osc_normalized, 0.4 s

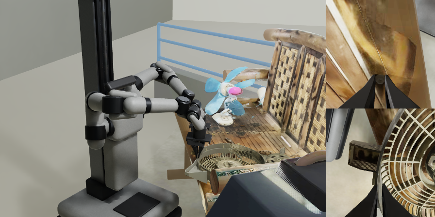R 452 36 90, -4 2 -100, 91 41 -3, 6. L 293 306 13, 0 0 -100, -92 -39 0, 12. Base. Camera 1215 -1209 834, -57 75 -34, 79 61 0

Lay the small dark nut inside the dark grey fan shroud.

[0.000, 0.000, 0.000, 0.000, 0.000, 0.000, 0.99, -0.014, -0.016, 0.062, -0.009, 0.024, 0.002, 0.84, 0.000, 0.000, 0.000]
